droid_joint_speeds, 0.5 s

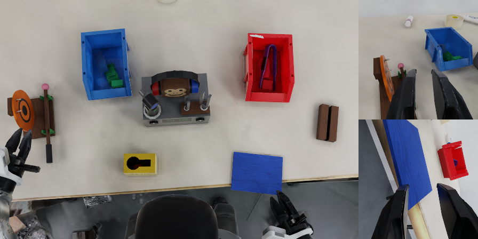R joints 46 -45 -14 -1 -39 -48 -24, 122 -246 32, 89 34 -30, 40 -28 87, 28. L joints 18 55 57 -17 -59 38 -31, 261 333 186, 95 -18 -25, -18 -98 2, 16. Camera 89 -1 922, 26 0 -97, -2 -100 0

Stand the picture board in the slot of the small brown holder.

[-0.36, 0.63, 0.07, 0.57, -1.27, 0.56, -1.32, 0.67, 0.00, 0.00, 0.00, 0.00, 0.00, 0.00, 0.00, 0.79]
